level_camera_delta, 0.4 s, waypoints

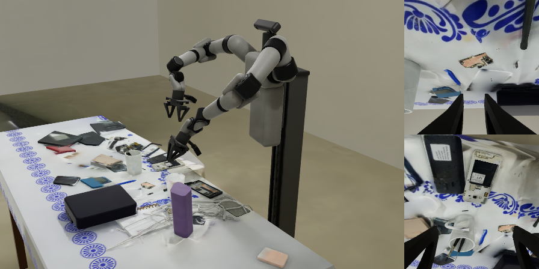R -130 634 1974, -15 98 -12, 68 1 -74, 74. L -142 752 1747, -54 83 -16, 32 3 -95, 20. Camera 865, 0 34 94, 100 0 0

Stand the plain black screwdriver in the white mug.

R500500500500500500501 L553535462505473481501
